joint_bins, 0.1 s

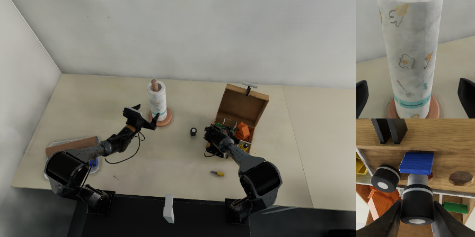R joints 32 94 -53 -41 52 -101, 320 -246 120, 38 -39 -84, 44 87 -20, 32. L joints -25 91 -33 0 -37 0, 387 127 194, 88 -38 -29, -39 -92 0, 99. Camera -97 -41 1021, 48 2 -88, 6 -100 1

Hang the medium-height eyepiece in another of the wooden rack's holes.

128 130 126 128 128 128 0 128 128 128 128 128 128 254
